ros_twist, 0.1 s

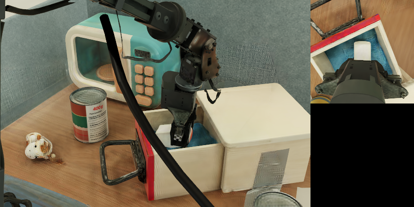R 309 -51 71, 1 9 -100, 96 29 3, 27. Camera -130 -258 418, 74 43 -52, 50 -86 0

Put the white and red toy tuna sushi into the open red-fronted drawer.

twist: {linear: {x: 0.000, y: -0.005, z: -0.011}, angular: {x: -0.01, y: -0.01, z: 0.03}}
gripper: {position: 0.038}
